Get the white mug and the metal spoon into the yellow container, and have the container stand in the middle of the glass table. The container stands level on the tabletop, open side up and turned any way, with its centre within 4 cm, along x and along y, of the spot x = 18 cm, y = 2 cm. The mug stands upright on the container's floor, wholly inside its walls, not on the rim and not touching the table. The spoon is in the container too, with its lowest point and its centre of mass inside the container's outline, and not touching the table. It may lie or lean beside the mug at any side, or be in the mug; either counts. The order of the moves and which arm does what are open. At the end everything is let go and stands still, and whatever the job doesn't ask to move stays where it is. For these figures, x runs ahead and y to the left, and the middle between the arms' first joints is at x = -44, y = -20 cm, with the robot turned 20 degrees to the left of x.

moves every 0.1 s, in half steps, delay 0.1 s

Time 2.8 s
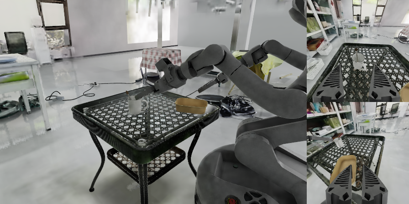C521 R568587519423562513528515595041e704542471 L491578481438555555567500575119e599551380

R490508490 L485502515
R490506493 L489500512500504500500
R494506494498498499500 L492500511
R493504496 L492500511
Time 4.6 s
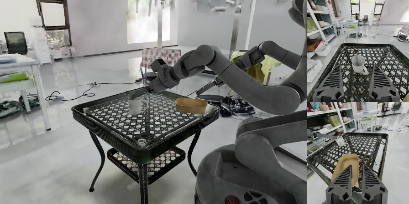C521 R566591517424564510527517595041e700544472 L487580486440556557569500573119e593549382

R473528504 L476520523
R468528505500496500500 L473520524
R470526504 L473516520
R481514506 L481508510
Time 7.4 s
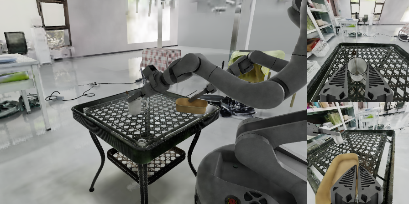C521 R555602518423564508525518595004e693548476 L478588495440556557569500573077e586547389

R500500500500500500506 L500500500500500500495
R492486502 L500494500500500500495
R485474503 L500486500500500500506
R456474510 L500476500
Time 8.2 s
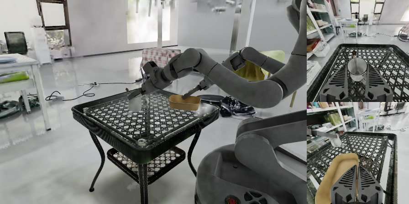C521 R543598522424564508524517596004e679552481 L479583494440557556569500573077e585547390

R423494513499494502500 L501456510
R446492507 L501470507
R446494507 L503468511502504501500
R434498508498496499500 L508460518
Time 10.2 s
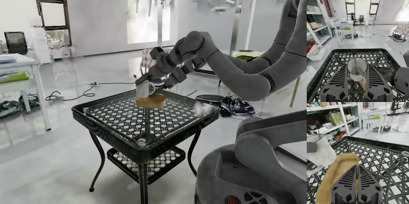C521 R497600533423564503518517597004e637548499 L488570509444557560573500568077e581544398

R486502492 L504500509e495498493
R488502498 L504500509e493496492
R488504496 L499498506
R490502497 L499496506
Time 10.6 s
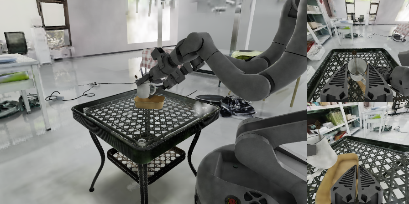C521 R496602534423564502517517597004e635548500 L489571510443557560573500569077e580544398

R494500494500498500529 L501496507
R497500494500498500529 L500494504
R497498494500498500517 L500494504
R497498494 L500494504
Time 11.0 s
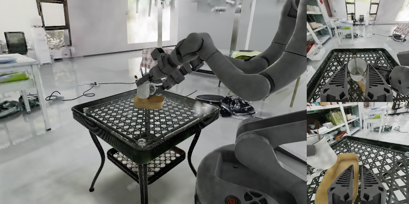C521 R495602534423564502516517597031e635547500 L489571510443557560573501568077e580544398

R497498494 L500494504
L500496504
L501498503
hold
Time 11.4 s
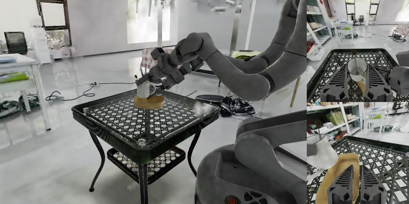C521 R495602533423564501516517597031e635548500 L489571511443556560573500568077e580544398

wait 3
R509490500
R518478501
R534462500 L506500510
R546452502 L513502518
R536466506 L511502517
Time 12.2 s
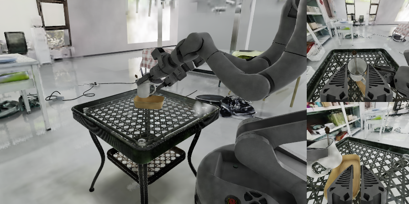C521 R500594532423564501515516598031e637549501 L491571513444556560573500568077e581544399

R535470514 L511512517
R547462523 L516522525e506502506
R551458527 L522526530e506504506
R548464526 L513536518
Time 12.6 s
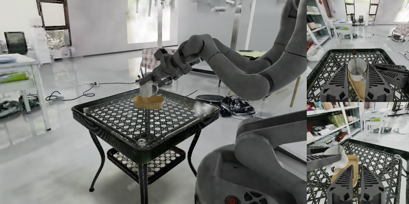C521 R508586535423564501515516597031e641550502 L494573518443556560573501568077e582545400

R540470524 L506544510
R533476520 L504544505
R528482515 L502536501
R521488511 L503526499
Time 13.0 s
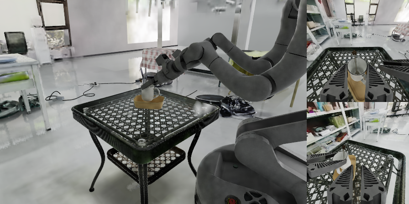C521 R513580538423563500514517597031e643551506 L495581520443556561573500568077e583546400

R514498517 L501524498
R508500518 L499522497
R504498514 L499520497
R503500511 L499516497
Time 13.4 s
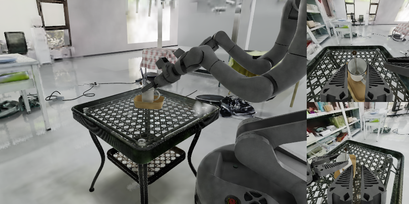C521 R515579539423564501515517597031e645551510 L495584520443556560573500568077e584546400

R502500508 L501516498
R502500508 L501516498
R502500505 L501516498
L500514496
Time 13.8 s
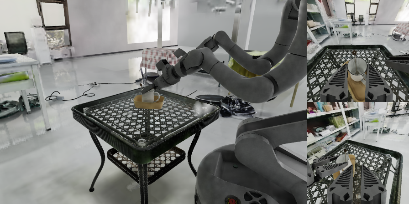C521 R515579540423564501515517597031e645551510 L495586520443556560573500568077e584546399

Re507500513 L501510498
Re507500513 L501506498
R499500506 L501504498
hold
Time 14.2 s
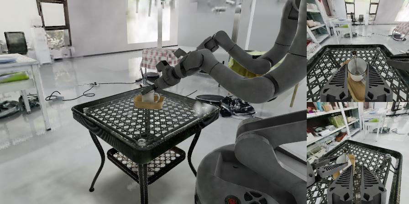C521 R515580540423564502516516597031e646551511 L495587520443556560573500568077e585547399

R497498496
hold
L498502499500502500532
L498502499500502500532
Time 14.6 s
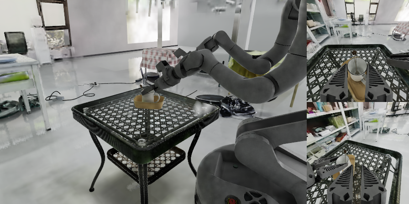C521 R515579540423564501516517597031e646551511 L495587520444556561573500568090e585547399

L499502497500500500518
hold
hold
hold
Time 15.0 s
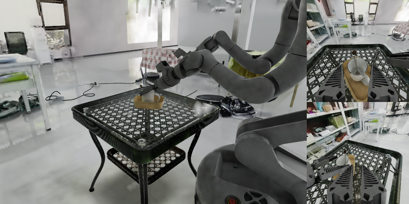C521 R515579540423564501516517597031e646551512 L495588520444556561573500568107e585547398

hold
L506490494
L511484488
L520476475
L527468467
L536456458
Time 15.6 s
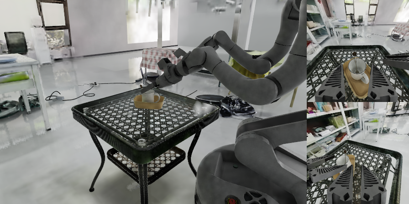C521 R515579540423564501516517597031e646551512 L498581517443555561574500568107e587548396

L543450453
L543450453
L542454456
L525476475
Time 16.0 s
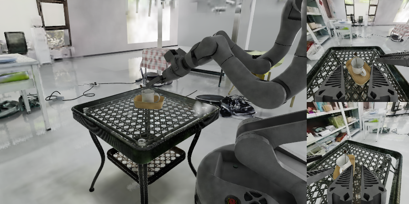C521 R515579540423564501516517597031e646551512 L506570507443555561573500568107e591549393

L511496492
L503504499
L501504498
hold
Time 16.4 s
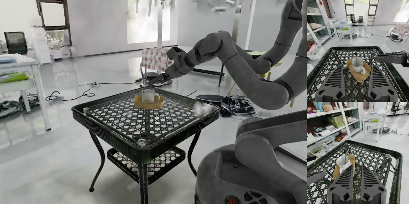C521 R515579540423564501516517597031e646551512 L508569507444556561574500568107e592550392

hold
hold
hold
hold
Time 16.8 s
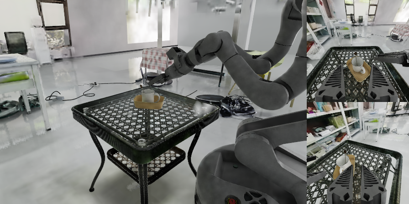C521 R515579540423564501516517597031e646551512 L508569507444556561574500568107e592550392

hold
hold
hold
hold
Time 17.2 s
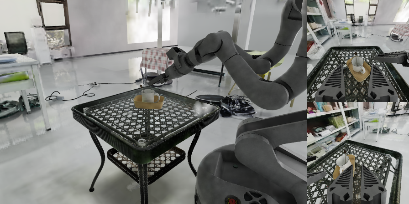C521 R515579540423564501516517597031e646551512 L508570507444556561574500568107e592550392

hold
hold
hold
hold
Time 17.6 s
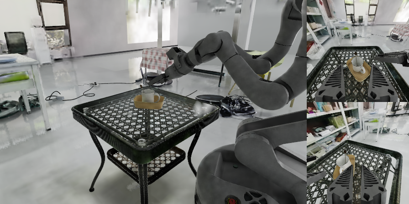C521 R515579540423564501516517597031e646551512 L508570507444556561574500568107e592550392

done
